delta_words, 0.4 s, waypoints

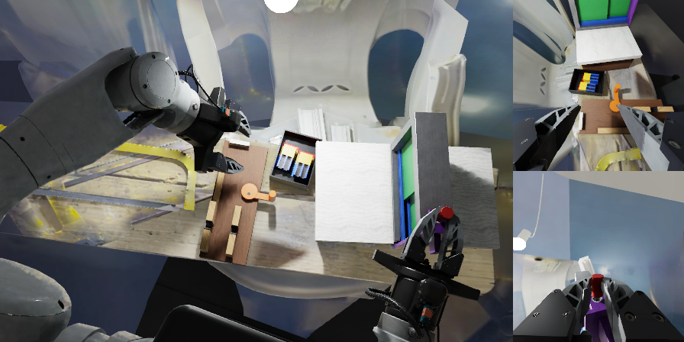R 270 728 149, 38 -10 92, 92 0 -38, 16. L -26 866 302, 56 82 -11, -19 0 -98, 60. Camera 992, 0 96 29, 100 0 0

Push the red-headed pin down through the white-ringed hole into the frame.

R down 6 tipaway 0 close 16 L right 0 close 1
